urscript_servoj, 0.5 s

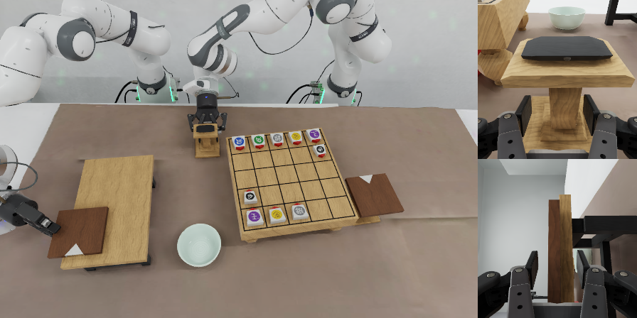R joints -34 50 7 -80 83 91 -39, 742 -498 123, 43 90 -1, -1 -1 -100, 45. L joints -55 31 -27 -112 93 103 -139, 367 -146 42, 92 7 -37, 7 -100 0, 57. Camera 1052 -54 873, -59 1 -81, 0 100 2
servoj([-0.5917, 0.8681, 0.1144, -1.3912, 1.4513, 1.5909, -0.6734]) # right
rq_move(125) # right
servoj([-0.9609, 0.5490, -0.4754, -1.9585, 1.6213, 1.7907, -2.4173]) # left
rq_move(88) # left

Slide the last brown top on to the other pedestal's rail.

servoj([-0.5977, 0.8587, 0.1259, -1.4074, 1.4687, 1.6080, -0.6779]) # right
rq_move(246) # right
servoj([-0.9508, 0.5781, -0.4869, -1.9304, 1.6348, 1.7861, -2.4178]) # left
rq_move(86) # left
